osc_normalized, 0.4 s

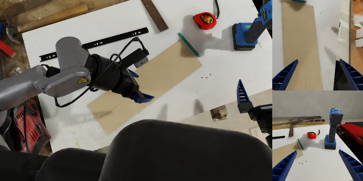R 340 -315 209, 92 27 -28, 28 -96 0, 102. L 292 27 133, 6 -64 -77, -71 -57 41, 102. Camera 122 24 868, 21 3 -98, 14 -99 0

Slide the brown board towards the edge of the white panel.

[0.000, 0.000, 0.000, 0.000, 0.000, 0.000, -1.00, 0.102, -0.004, -0.080, 0.038, -0.074, 0.044, -1.00]
